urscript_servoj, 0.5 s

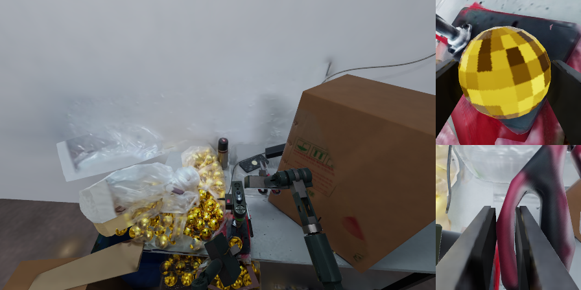R joints -79 101 81 -98 -13 76 10, 628 -186 227, 57 2 -82, -2 -100 -4, 12. L joints -82 -102 153 -67 56 37 -24, 444 -71 55, 64 -43 -64, -76 -48 -44, 54. Torso joints 224. Base. Camera 105 -1 891, 77 -1 -64, -1 -100 0
servoj([-1.3836, 1.7623, 1.4092, -1.7132, -0.2282, 1.3201, 0.1661]) # right
rq_move(218) # right
servoj([-1.4357, -1.7797, 2.6622, -1.1608, 0.9742, 0.6386, -0.4189]) # left
rq_move(82) # left
set_torso([0.224])
set_base([0.000, 0.000, 0.0000])

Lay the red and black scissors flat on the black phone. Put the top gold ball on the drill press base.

servoj([-1.0474, 1.7970, 1.3729, -1.1613, -0.3043, 1.0195, 0.4731]) # right
rq_move(255) # right
servoj([-1.4151, -1.7949, 2.6297, -1.1559, 0.9897, 0.6198, -0.3939]) # left
rq_move(119) # left
set_base([0.000, 0.000, -0.0001])
